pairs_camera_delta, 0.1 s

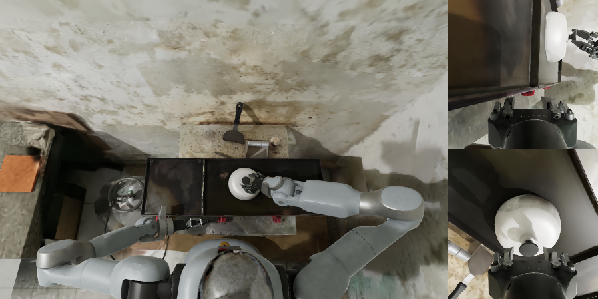R 101 146 1213, -41 -2 91, -62 74 -27, 59. L -68 341 1234, 91 0 41, 39 -35 -85, 54. Camera 1326, 2 -38 -93

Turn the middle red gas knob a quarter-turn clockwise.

R: position x=+5 y=-1 z=-13 rotation rx=+0.1 ry=-0.1 rz=+0.1 grip=+1 | L: position x=+8 y=+0 z=+4 grip=-1
